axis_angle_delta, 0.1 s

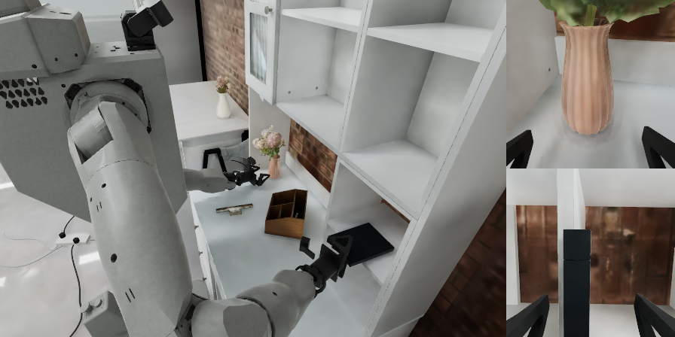R 543 -362 274, 95 32 1, -1 0 100, 71. L 591 361 60, 97 22 -14, 22 -97 0, 89. Camera 76 -779 940, 31 77 -56, 93 -37 0

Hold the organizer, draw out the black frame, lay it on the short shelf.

right position: 1.6 0.1 -0.7; rotation: 0.05 0.00 -1.00 7.5; gripper: 7.2
left position: 0.0 0.0 0.0; rotation: 0.24 0.10 0.97 0.1; gripper: 9.0
